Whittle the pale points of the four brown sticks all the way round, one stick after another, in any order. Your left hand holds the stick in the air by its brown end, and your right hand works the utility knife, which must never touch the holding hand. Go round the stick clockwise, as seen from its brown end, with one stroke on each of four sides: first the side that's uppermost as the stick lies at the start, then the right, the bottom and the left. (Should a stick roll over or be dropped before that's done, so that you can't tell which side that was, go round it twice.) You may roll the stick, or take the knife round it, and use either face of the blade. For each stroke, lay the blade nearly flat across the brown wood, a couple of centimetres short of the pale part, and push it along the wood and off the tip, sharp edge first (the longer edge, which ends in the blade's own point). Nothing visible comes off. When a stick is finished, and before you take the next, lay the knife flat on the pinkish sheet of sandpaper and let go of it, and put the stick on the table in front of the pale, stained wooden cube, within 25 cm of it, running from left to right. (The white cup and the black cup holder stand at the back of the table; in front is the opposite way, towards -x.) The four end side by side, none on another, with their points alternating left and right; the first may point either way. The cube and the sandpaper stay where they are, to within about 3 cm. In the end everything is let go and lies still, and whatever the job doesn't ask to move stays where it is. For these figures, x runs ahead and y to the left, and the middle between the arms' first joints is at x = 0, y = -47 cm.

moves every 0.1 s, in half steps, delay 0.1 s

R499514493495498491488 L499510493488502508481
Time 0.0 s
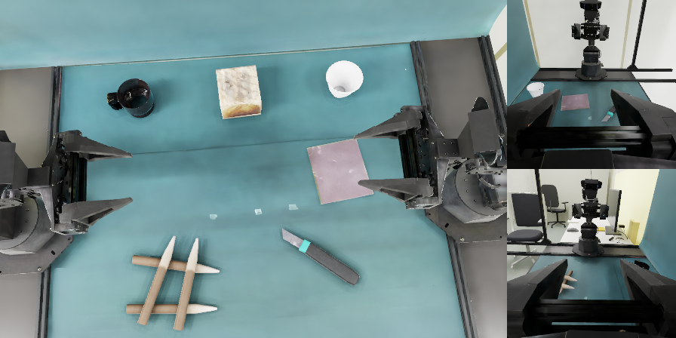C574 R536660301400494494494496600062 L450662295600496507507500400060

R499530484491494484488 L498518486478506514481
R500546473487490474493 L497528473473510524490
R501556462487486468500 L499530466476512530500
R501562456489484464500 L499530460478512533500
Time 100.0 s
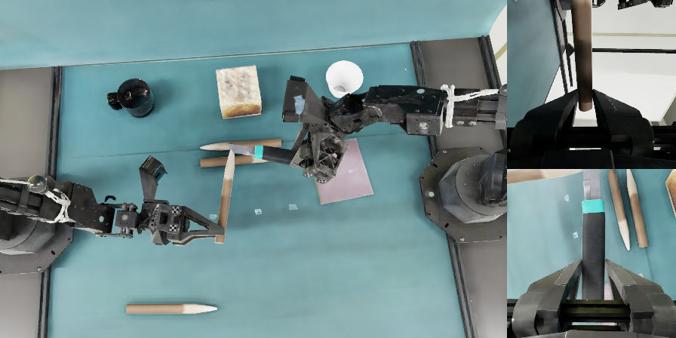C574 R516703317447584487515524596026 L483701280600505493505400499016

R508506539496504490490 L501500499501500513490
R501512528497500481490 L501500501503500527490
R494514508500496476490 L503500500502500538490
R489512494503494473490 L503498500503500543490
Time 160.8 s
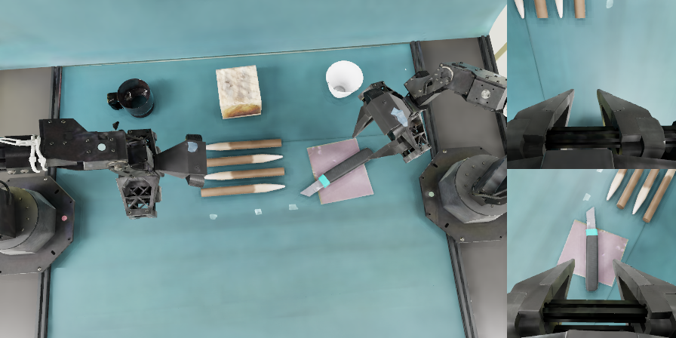C574 R548706321451582471448499585046 L450708303504600500504500400028

hold
hold
hold
hold
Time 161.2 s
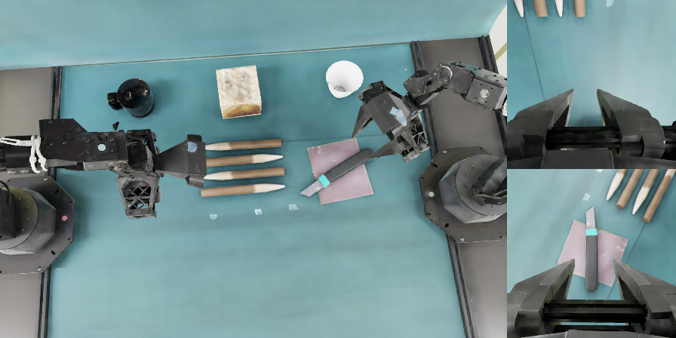C574 R548707321451582471448499585046 L449708303504600500504500400028

hold
hold
hold
hold
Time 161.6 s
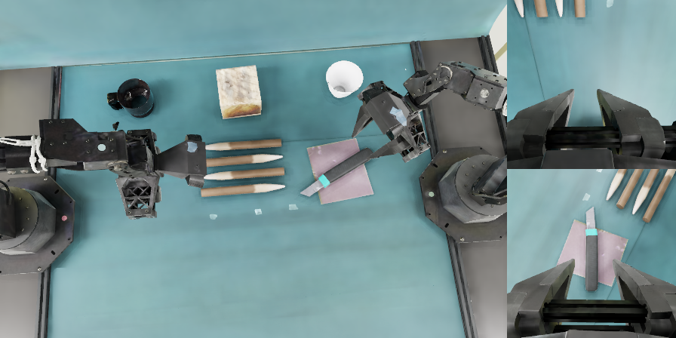C574 R548707321451582471448499585046 L450708303504600500504500400028

hold
hold
hold
hold
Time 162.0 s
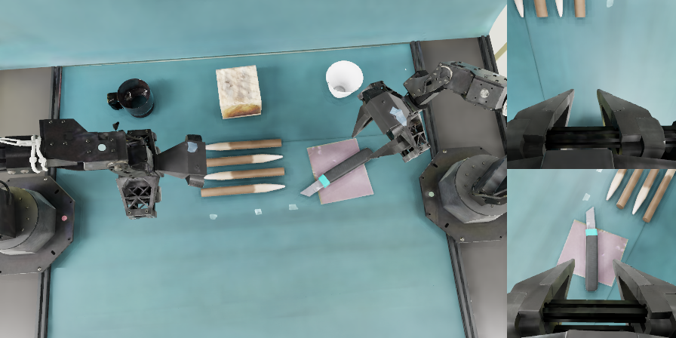C574 R548707321451582471448499585046 L450708303504600500504500400028

hold
hold
hold
hold
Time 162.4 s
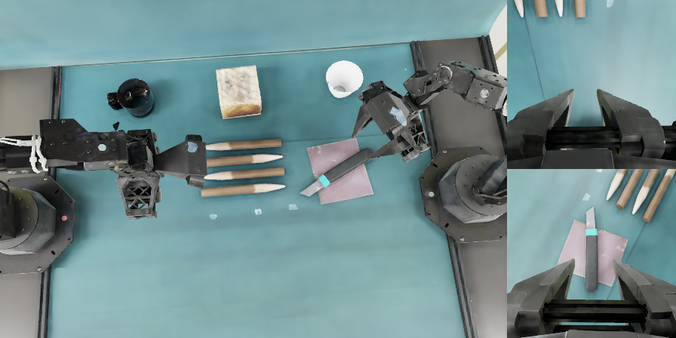C574 R548707321451582471448499585046 L450708303504600500504500400028

done
